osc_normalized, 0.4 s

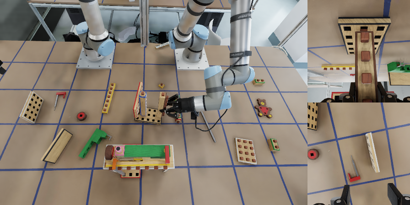R 459 -587 344, 0 0 -100, -16 -99 -1, 59. L 511 106 129, -14 -86 -49, 99 -15 -1, 32. Camera 869 24 809, -50 5 -87, 2 100 4

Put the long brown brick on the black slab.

[0.000, 0.000, 0.000, 0.000, 0.000, 0.000, -0.34, 0.005, -0.002, -0.025, 0.000, 0.000, 0.000, 1.00]
